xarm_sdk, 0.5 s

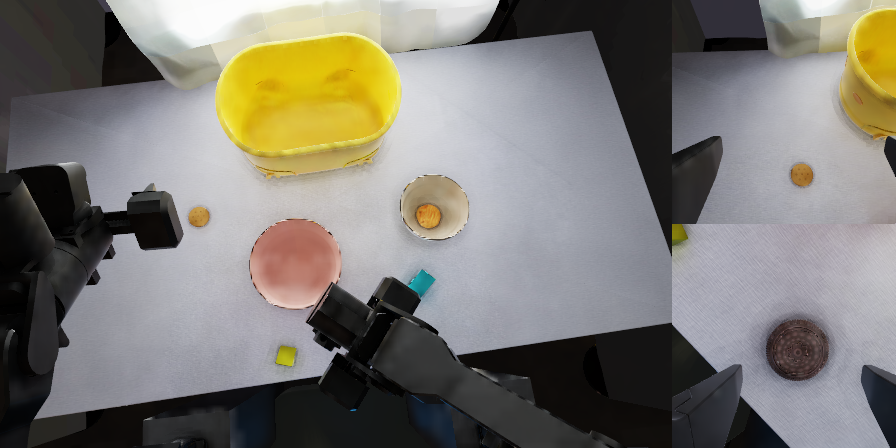R 164 -45 51, 11 13 -99, 78 -62 0, 63. L 356 246 266, 76 -2 -65, -2 -100 1, 86. Camera 157 -4 757, 27 -3 -96, -10 -99 0
right.set_servo_cartesian([163.7, -44.8, 51.3, 179.8, -9.7, 51.5])
right.set_gripper_position(627)
left.set_servo_cartesian([356.5, 246.2, 266.4, 179.2, -49.1, -0.3])
left.set_gripper_position(850)

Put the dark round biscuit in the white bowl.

right.set_servo_cartesian([164.8, -43.3, 37.6, 179.8, -9.7, 51.5])
right.set_gripper_position(635)
left.set_servo_cartesian([356.5, 246.5, 266.5, 179.2, -49.2, -0.3])
